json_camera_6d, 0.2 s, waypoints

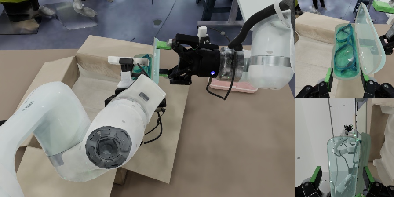R 20 -103 841, -100 -8 0, -6 70 71, 84. L -18 -11 825, 12 -25 96, 99 -8 -14, 58. Camera 826, 0 -62 -78
{"right": {"position": [0.020, -0.103, 0.841], "rotation": [0.054, -0.710, 0.702, -0.059, 0.700, 0.712], "gripper": 0.084}, "left": {"position": [-0.018, -0.011, 0.825], "rotation": [-0.110, -0.965, -0.240, 0.987, -0.077, -0.142], "gripper": 0.058}}

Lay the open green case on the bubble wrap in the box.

{"right": {"position": [0.028, -0.103, 0.839], "rotation": [0.052, -0.711, 0.701, -0.058, 0.699, 0.713], "gripper": 0.084}, "left": {"position": [-0.018, -0.012, 0.825], "rotation": [-0.111, -0.964, -0.240, 0.987, -0.079, -0.141], "gripper": 0.019}}
